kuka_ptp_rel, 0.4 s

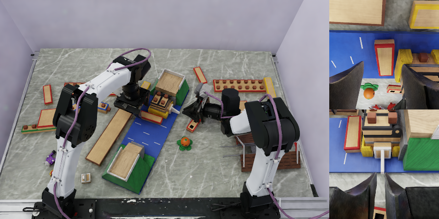R joints 10 110 37 47 -53 -19, 369 -111 59, 41 88 -25, 91 -42 -1, 12. L joints -31 128 106 -69 -1 -96, 372 62 57, 4 1 -100, 92 -40 3, 56. Camera -189 9 974, 52 -4 -85, -2 -100 3

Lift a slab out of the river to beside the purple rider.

R: GRIP(10.9)
L: PTP_REL {A1 0.12, A2 1.25, A3 0.87, A4 0.01, A5 0.17, A6 -0.23}
L: GRIP(57.5)
